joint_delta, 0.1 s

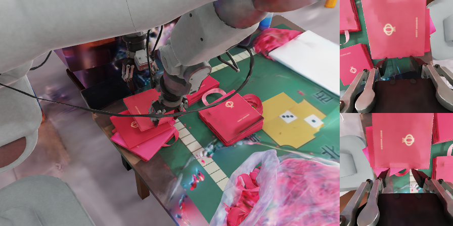R joints 40 61 -116 106 78 -23 -6, 364 -72 95, 3 24 -97, 99 -13 -1, 62. L joints -39 -66 114 -99 -61 21 21, 386 82 91, -3 -18 -98, -99 15 0, 61. Camera 20 -568 778, 40 55 -73, 81 -59 0

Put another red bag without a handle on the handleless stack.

R476574527323473542355499 L507482499628489476582499
